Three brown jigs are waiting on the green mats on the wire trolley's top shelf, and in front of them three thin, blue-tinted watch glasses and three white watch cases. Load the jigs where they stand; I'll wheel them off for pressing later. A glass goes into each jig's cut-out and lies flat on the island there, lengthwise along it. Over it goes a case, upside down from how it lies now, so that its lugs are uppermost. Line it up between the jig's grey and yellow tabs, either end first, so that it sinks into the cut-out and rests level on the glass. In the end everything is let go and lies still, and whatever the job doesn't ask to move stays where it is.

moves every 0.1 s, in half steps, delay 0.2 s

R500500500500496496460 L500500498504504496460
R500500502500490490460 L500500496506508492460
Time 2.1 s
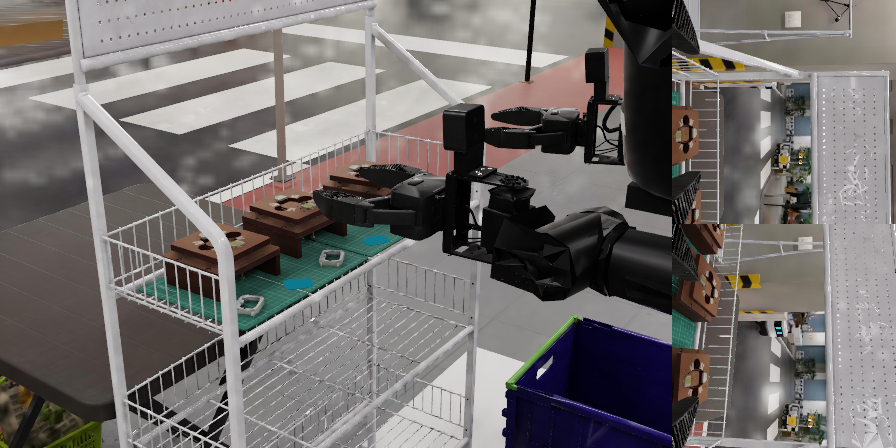C522 R554595597408504540540500592098e687574531 L496589514419498558558500581098e607576415

R500494504500480478460e539476583 L500500490510516484460e457482443
R500492506500472470465e544470609 L500500488516522474464e445474427
R494488504505464460482 L498502490514528466481
R490492506507460452491 L498506492511532456491
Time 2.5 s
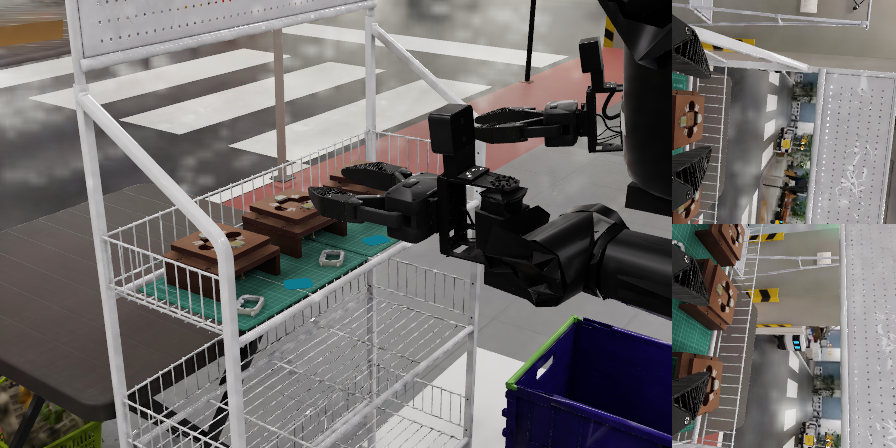C522 R554596597406516530530498595058e691571541 L496590513424502565565487575059e602574409

R482486508511462450500 L490512500501528452500
R476490510513466448500 L486520512491522452500
R468494504513472448500 L480524528479512456500
R462498505517476450500 L477530536471506460500
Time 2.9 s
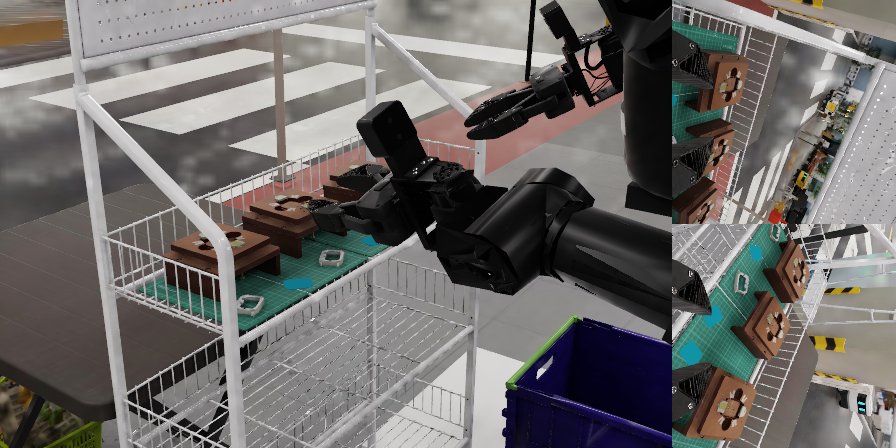C522 R552599597417556503496490599045e684566574 L496595514447526581567455559046e586572400

R460500503515482458500 L477530542470500466500
R460502507513488464500 L473532542468494472500
R460508497512490466500 L481536550466492476500
R460512495512492468500 L481538552466488478500
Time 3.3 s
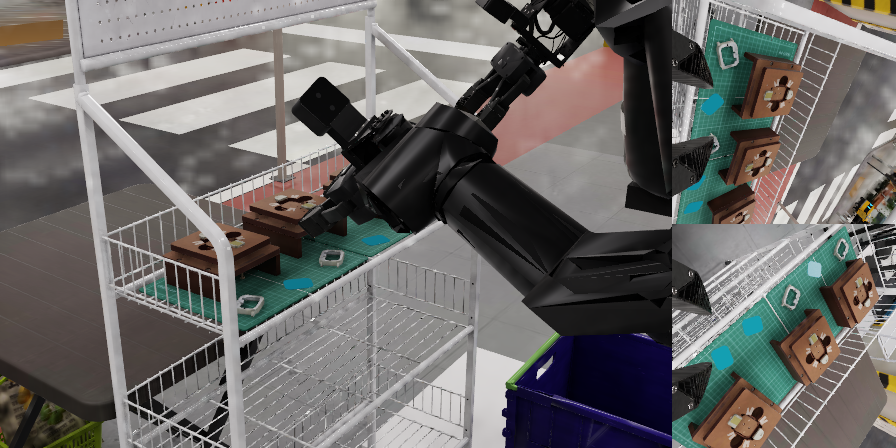C522 R547602597441581500479485597045e657559599 L493604521459558570553453570046e563578410

R460524511515496460500e359378568 L483546560464482479500
R452530513517498456500e335378540 L483554564458478481500
R434548509517502452500e308400495 L489554568460474483500
R422562503515504452500 L489552564464472487500
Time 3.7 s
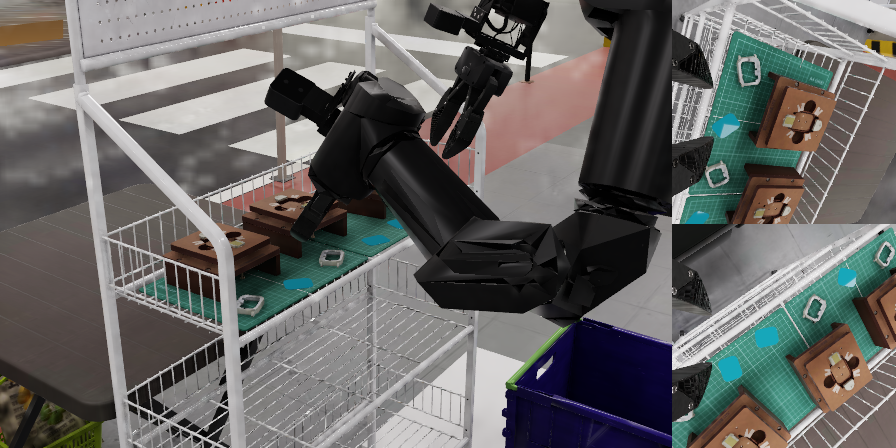C522 R541608593461592502471486595045e633546608 L489614530461579547537467587046e548582430

R422578495504502470500 L491548552470472490500e425460571
R424588493494500486500 L491544542474474494500e378418526
R446590499482490510500e490496494 L484552528470470502500
R456584499472480532500e556516533 L486556532472466504500
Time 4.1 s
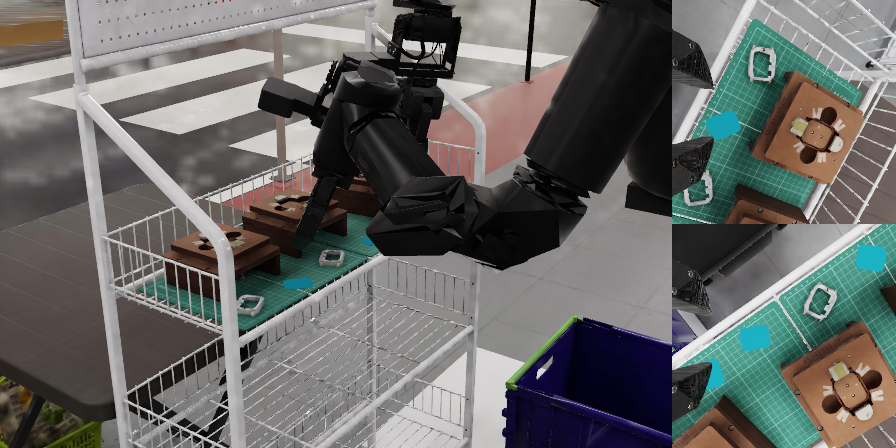C522 R525622591486599505468491594045e602534603 L488624542464591519515485598046e537579453

R490564518476478534500 L490556528480464510500
R504550502478478530500 L486552522488464516500
R504530496484484520500 L496540510494474514500
R510522502492490512500 L500526502498484510500
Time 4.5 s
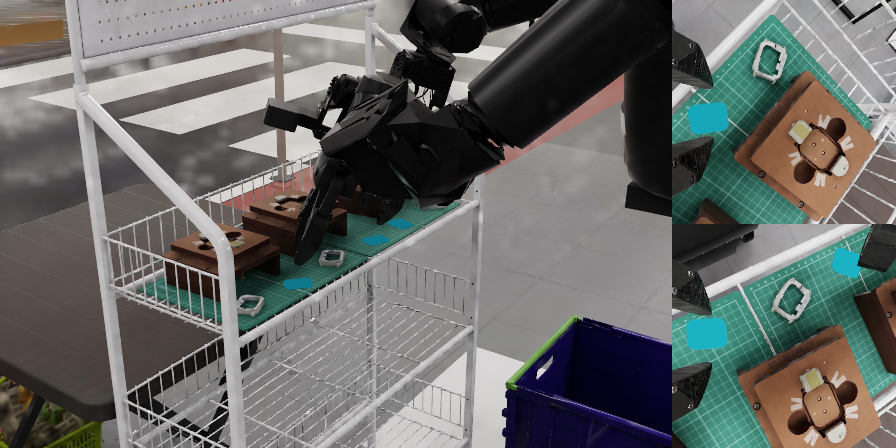C522 R515636591465593485456498590045e608537606 L485635549459591496489500599046e525566466

R504508500496496506500 L500514496500492504500e500496508
R508506500 L502508496e492492500
L492496498
L498498502
